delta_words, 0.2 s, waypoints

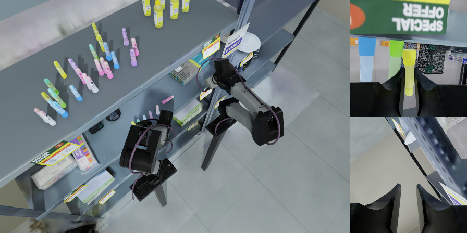R 296 834 742, 28 57 78, -52 -59 62, 24. L -188 922 457, -64 66 39, -46 8 -89, 14. Camera 967, 0 87 49, 100 0 0

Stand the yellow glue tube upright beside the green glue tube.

R right 0 close 1 L left 11 down 9 near 14 tipnear 3 ccw 1 tipleft 5 close 14
